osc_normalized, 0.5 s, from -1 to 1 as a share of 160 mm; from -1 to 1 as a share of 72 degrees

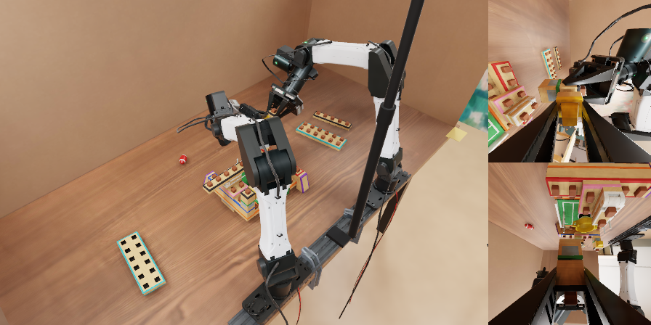R 359 -88 217, 1 75 -66, -100 0 -2, 31. L 359 -47 229, 0 -95 -30, -2 -30 95, 31. Camera -251 601 912, 52 -48 -70, -68 -73 0

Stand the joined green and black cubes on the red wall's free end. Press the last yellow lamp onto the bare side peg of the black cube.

[0.001, 0.008, 0.006, 0.000, 0.000, 0.000, 0.60, -0.007, -0.006, 0.001, -0.001, 0.002, -0.003, 0.60]
